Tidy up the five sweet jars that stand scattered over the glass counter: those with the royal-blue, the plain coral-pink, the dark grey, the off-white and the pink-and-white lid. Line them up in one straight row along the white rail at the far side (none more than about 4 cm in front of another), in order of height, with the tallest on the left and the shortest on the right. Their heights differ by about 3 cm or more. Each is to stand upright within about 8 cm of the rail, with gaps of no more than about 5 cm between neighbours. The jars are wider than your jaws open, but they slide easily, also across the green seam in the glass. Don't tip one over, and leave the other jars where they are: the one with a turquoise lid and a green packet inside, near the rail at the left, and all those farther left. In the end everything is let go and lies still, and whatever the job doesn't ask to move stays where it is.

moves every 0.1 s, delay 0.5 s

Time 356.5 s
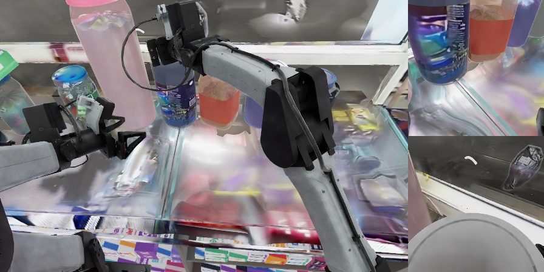C547 R467571414457531585588491547098 L451600360565532569573496432099

R507446459506497507500
R508448454507496507500
R506450452507496507500
R504450452507495507500
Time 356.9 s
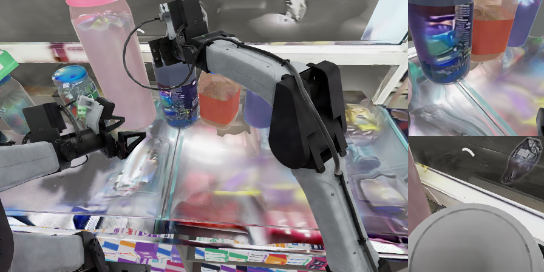C547 R471570409460536584588491546098 L451600360565532569573496432099

R501455454506494507500
R498460456505494507500
R494462459506493507500
R491463463506493508500
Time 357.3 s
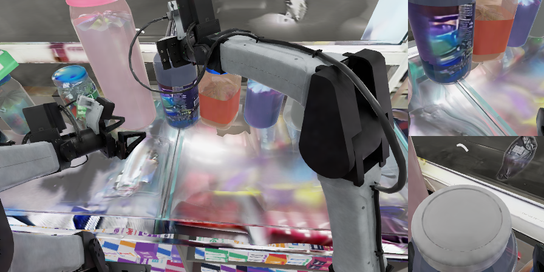C547 R479567400462537585589489544098 L451600360565532569573496432099

R488464469505493508500
R488465472505493507500
R488466472505493507500
R488467471505493507500
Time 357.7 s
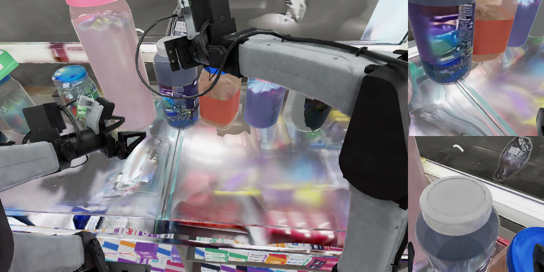C547 R485563392464536586590489542098 L451600360565532569573496432099

R488465471505493508500
R488464471505493508500
R488464472506493508500
R487465474505493508500
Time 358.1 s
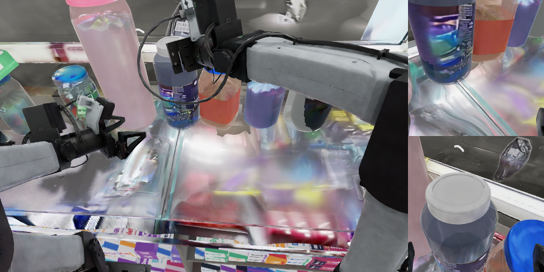C547 R487562388464535586590489542098 L451600360565532569573496432099

R485467477505493508500
R484468478505493508500
R484469479505493507500
R484468479505493508500
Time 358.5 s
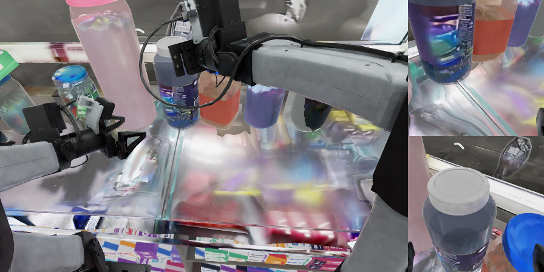C547 R489562385464536586590488542098 L451600360565532569573496432099

R484466480505493508500
R487471483504494507500
R492482490502495505500
R494492496501497503500
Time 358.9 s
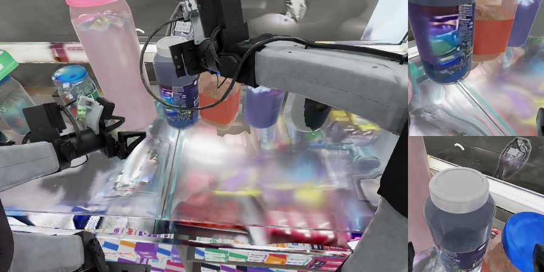C547 R489562384464535586590488542098 L451600360565532569573496432099

R495498498
R497499499
hold
hold
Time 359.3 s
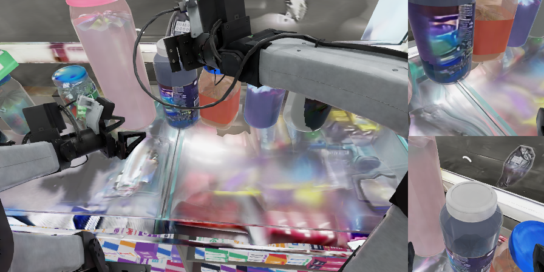C547 R486555380460530587589491545098 L451600360565532569573496432099

hold
hold
hold
hold
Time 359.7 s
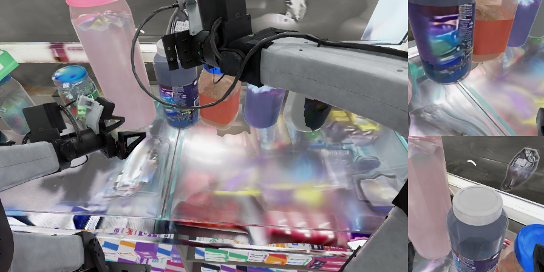C547 R485554379457529586588493547098 L451600360565532569573496432099

hold
hold
hold
hold
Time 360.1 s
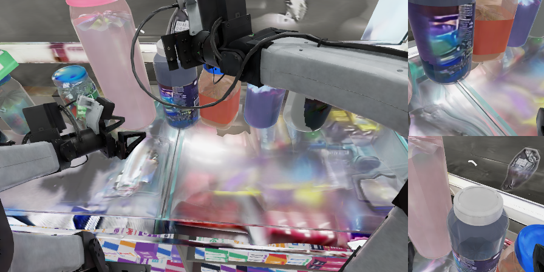C547 R485554379457528586588493547098 L451600360565532569573496432099

hold
hold
hold
hold
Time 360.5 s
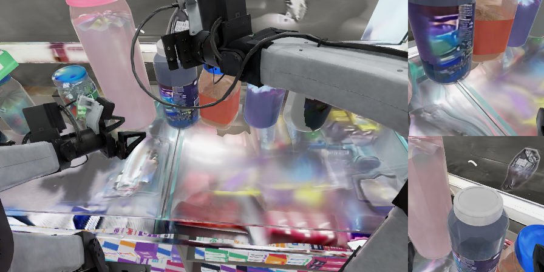C547 R485554379457528586588493547098 L451600360565532569573496432099

done
